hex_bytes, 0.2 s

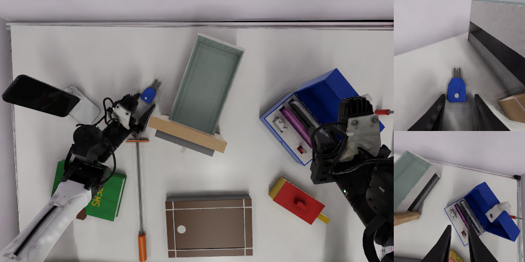R 230 397 -35, -6 81 59, 98 -5 18, 29. L -162 583 31, 54 45 71, 80 0 -60, 50. Camera 599, -2 100 -8, 100 2 0

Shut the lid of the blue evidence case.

8318597D269486A9C7AD680581180980280A803773
